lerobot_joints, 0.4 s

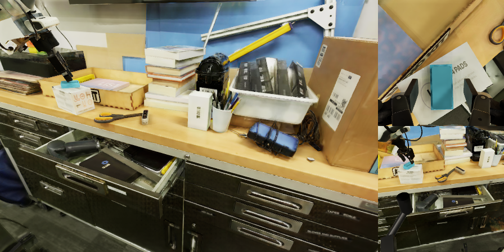R joints 17 27 33 -86 -37 109 89, 563 419 130, 27 -18 -94, -51 -86 2, 62. Camera 182 -379 329, 75 46 -47, 53 -85 3
{"j1.pos": 17.1, "j2.pos": 26.5, "j3.pos": 32.9, "j4.pos": -85.9, "j5.pos": -36.8, "j6.pos": 108.6, "j7.pos": 89.0, "grip.pos": 70}

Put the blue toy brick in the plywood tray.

{"j1.pos": 16.2, "j2.pos": 26.5, "j3.pos": 32.7, "j4.pos": -89.3, "j5.pos": -37.4, "j6.pos": 112.8, "j7.pos": 90.3, "grip.pos": 25}
